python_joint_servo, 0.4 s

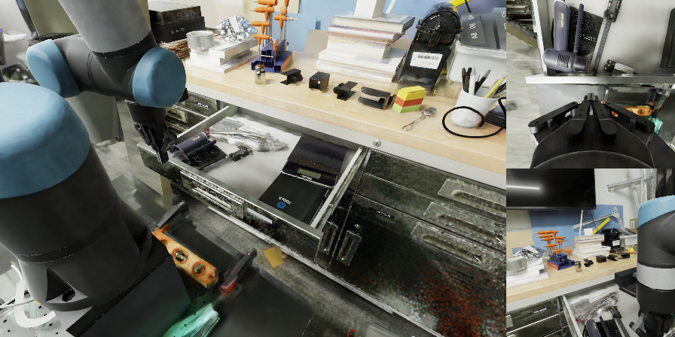R joints -168 -80 156 -166 -90 9, 233 189 -29, 0 0 -100, 6 -100 0, 1. Camera -11 -295 339, 60 48 -64, 62 -79 -1
arm.servo_j([-2.925, -1.392, 2.723, -2.902, -1.568, 0.158])
arm.gripper.move(0.001)

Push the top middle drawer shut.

arm.servo_j([-2.921, -1.215, 2.731, -3.089, -1.569, 0.158])
arm.gripper.move(0.000)
